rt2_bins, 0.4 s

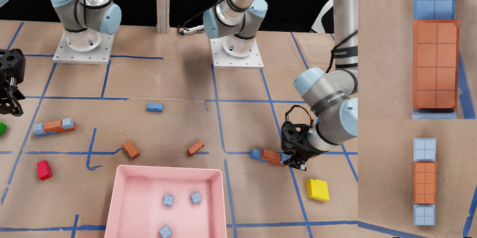R 468 -420 181, 0 0 -100, 97 24 0, 50. L 587 454 42, 0 0 -100, -96 26 0, 31. Camera 812 19 714, -49 6 -87, 2 100 6

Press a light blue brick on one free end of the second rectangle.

0 128 128 128 128 128 128 110 128 128 128 128 128 128 255
